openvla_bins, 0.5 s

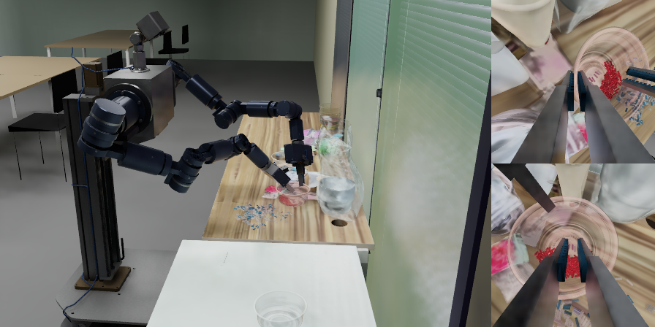R 178 101 2010, 62 59 51, 41 31 -86, 12. L 232 82 2079, 9 99 -11, -58 -4 -81, 5. Camera 854, 0 -94 -34

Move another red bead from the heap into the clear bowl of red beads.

117 117 112 128 128 128 33 128 128 128 128 128 128 2
